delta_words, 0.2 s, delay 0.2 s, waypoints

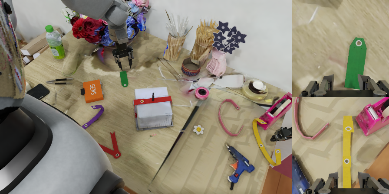R 465 734 351, -4 97 23, 99 0 14, 31. L -95 790 750, 8 100 -5, -95 6 -32, 40. Camera 848, 0 81 59, 100 0 0

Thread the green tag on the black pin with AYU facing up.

R near 1 open 1 L left 8 down 3 away 3 tipaway 1 cw 2 tipleft 2 open 8
